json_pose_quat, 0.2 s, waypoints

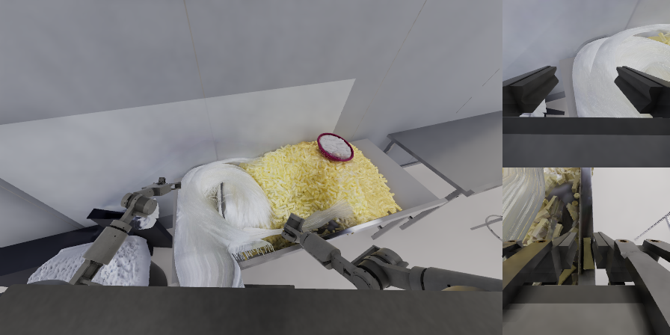R 461 -351 64, 24 -60 -76, -96 -28 -7, 22. L 697 467 257, 74 -1 -68, 0 -100 1, 74. Base. Camera 109 3 1048, 67 1 -74, 1 -100 0
{"right": {"position": [0.461, -0.351, 0.064], "rotation": [0.176, 0.745, -0.572, 0.294], "gripper": 0.022}, "left": {"position": [0.697, 0.467, 0.257], "rotation": [0.005, 0.915, 0.004, 0.403], "gripper": 0.074}, "base": [0.000, 0.000, 0.000]}

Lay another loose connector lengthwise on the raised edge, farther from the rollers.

{"right": {"position": [0.462, -0.346, 0.072], "rotation": [0.158, 0.783, -0.523, 0.297], "gripper": 0.024}, "left": {"rotation": [0.005, 0.916, 0.005, 0.402]}, "base": [0.000, 0.000, 0.001]}
